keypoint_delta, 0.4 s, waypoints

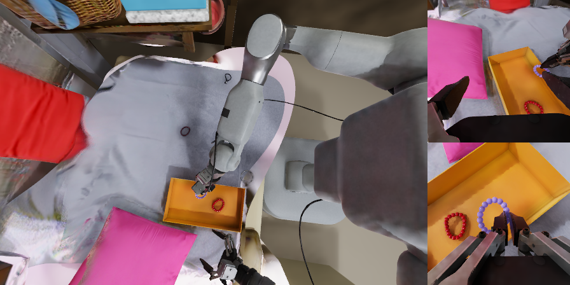R -72 810 -51, -36 85 -37, -70 1 71, 9. L -29 678 -232, -73 59 35, 41 -3 91, 100. Camera 915, 0 98 21, 100 0 0

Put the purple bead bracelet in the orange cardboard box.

R516551453507492484515491465
